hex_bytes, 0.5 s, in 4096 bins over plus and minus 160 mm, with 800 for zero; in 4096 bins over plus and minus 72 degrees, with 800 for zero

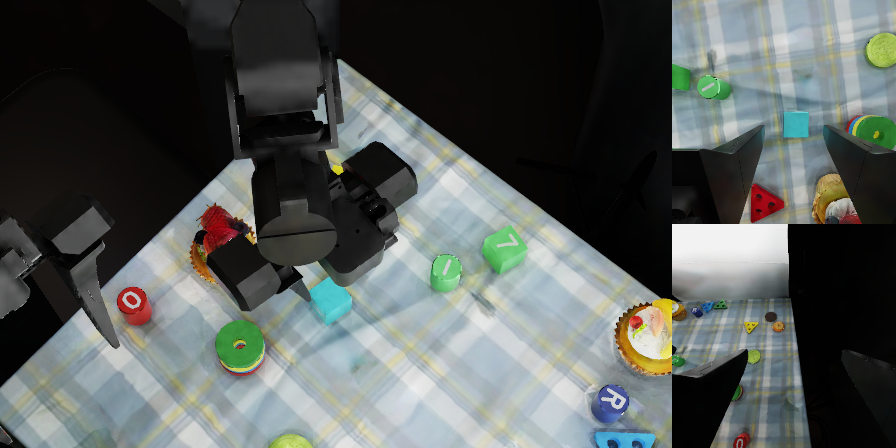R -187 655 209, 54 66 -52, -71 1 -71, 86. L -6 852 373, 20 95 -22, -79 3 -61, 55. Camera 921, 0 90 44, 100 0 0

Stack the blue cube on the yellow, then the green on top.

8008008008008008000007B982D8688058087FC5A7
